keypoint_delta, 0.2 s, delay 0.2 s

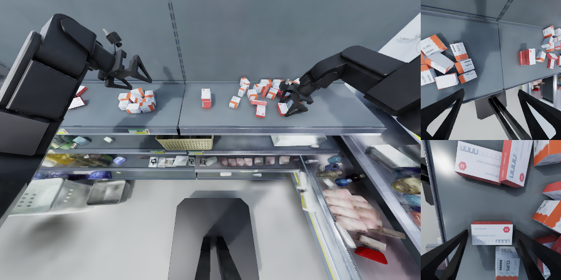R 345 391 405, -27 96 0, 4 1 100, 85. L -256 258 389, 38 87 32, 92 -36 -13, 99. Base. Camera 409, 0 86 51, 100 0 0

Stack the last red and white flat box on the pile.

R501502500501500496501500505 L500500500500500500500500500 B500500500
